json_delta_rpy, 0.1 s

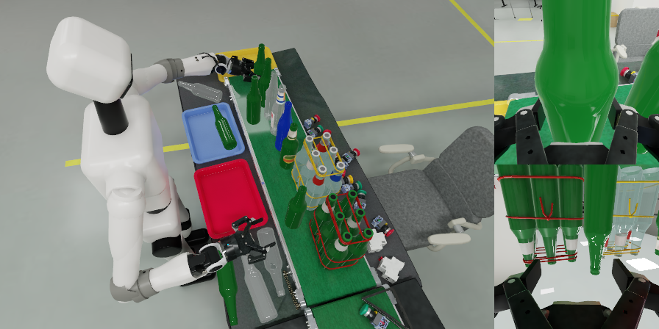R 387 -304 230, 98 20 0, -20 98 0, 88. L 572 498 172, 93 -13 -33, -14 -99 0, 67. Camera 227 -661 1215, 13 53 -84, 97 -23 0

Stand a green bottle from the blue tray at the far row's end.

{"left": {"position": {"x": 0.9, "y": -0.1, "z": 2.9}, "rotation": {"roll": -0.2, "pitch": -0.6, "yaw": 0.1}, "grip": 0.90}}
